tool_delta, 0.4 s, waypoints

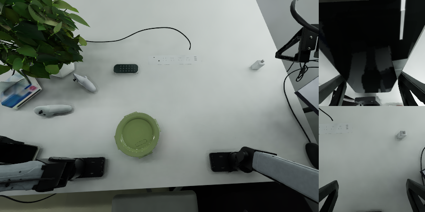R 355 237 219, 0 89 45, 100 -1 2, 98. L -556 519 -27, 34 94 -5, 15 0 99, 78. Camera 552, 2 95 31, 100 -2 0

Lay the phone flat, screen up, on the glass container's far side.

L373608470482505498459
